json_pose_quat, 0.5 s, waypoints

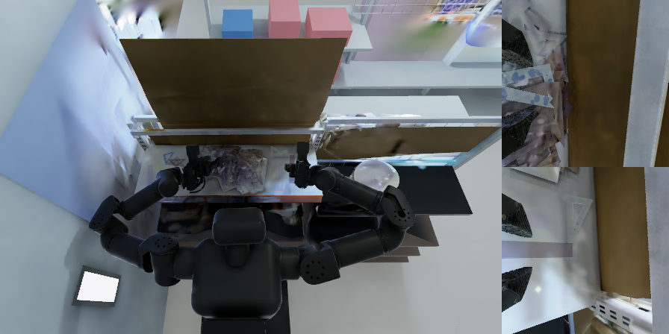R 470 -252 72, 60 -4 -80, -8 -100 -1, 39. L 534 138 50, 76 -29 -58, -19 -96 23, 54. Camera -134 -42 1161, 48 0 -88, 0 -100 0
{"right": {"position": [0.470, -0.252, 0.072], "rotation": [0.009, 0.947, -0.037, 0.320], "gripper": 0.039}, "left": {"position": [0.534, 0.138, 0.050], "rotation": [0.145, 0.888, -0.034, 0.435], "gripper": 0.054}}

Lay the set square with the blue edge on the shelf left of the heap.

{"right": {"rotation": [0.009, 0.947, -0.037, 0.319], "gripper": 0.040}, "left": {"position": [0.538, 0.136, 0.027], "rotation": [0.143, 0.888, -0.033, 0.436], "gripper": 0.056}}
